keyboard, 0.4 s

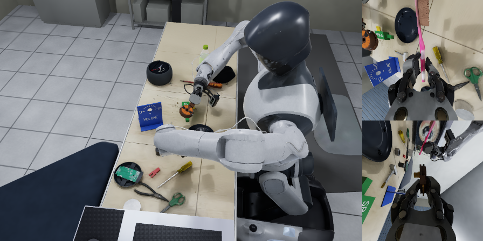R 69 973 945, -27 0 -96, 25 -96 -7, 15. L 31 978 675, 31 84 45, 22 39 -89, 11. Camera 1122, 1 76 65, 100 -1 0

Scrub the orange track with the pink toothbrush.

R> a7 f3 s27 k5 q6 l3 x15 L> a16 r32 w39 i10 e4 j1 x11
